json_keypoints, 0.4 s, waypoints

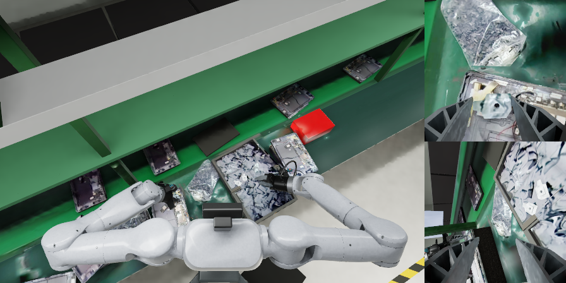R 301 -187 194, 29 79 -54, -17 -51 -84, 38. L 252 218 119, 24 -36 -90, -86 -50 -3, 41. Camera -83 20 1292, 48 1 -88, 0 -100 -1
{"right": {"points": [266.0, -282.3, 258.4, 306.0, -172.4, 218.7, 295.9, -202.1, 169.3]}, "left": {"points": [222.7, 260.7, 227.1, 225.4, 202.3, 118.0, 277.8, 233.0, 119.8]}}

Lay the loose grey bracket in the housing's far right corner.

{"right": {"points": [266.1, -282.4, 258.3, 306.1, -172.3, 218.8, 295.9, -202.3, 169.0]}, "left": {"points": [221.1, 260.4, 224.7, 225.9, 203.5, 115.7, 272.5, 230.6, 117.0]}}
